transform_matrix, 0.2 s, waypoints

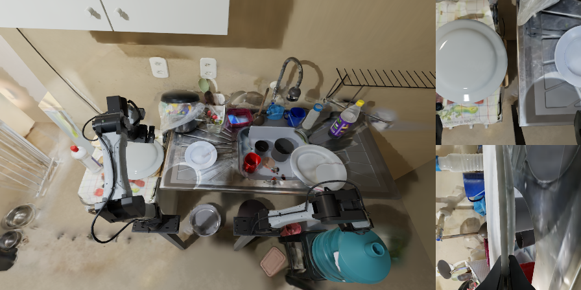R 164 -568 183, 96 8 -27, -27 -2 -96, 4. L 278 275 421, 45 -1 -89, -1 -100 0, 98. Camera -185 -38 1098, 54 0 -84, 3 -100 2
right matrix: 0.080 -0.272 0.959 0.164 -0.997 -0.021 0.077 -0.568 -0.001 -0.962 -0.273 0.183; gripper: 0.004
left matrix: 0.891 -0.014 0.454 0.278 -0.013 -1.000 -0.005 0.275 0.454 -0.002 -0.891 0.421; gripper: 0.098

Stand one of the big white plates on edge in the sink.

right matrix: 0.160 -0.355 0.921 0.177 -0.986 -0.098 0.134 -0.572 0.043 -0.930 -0.366 0.203; gripper: 0.000
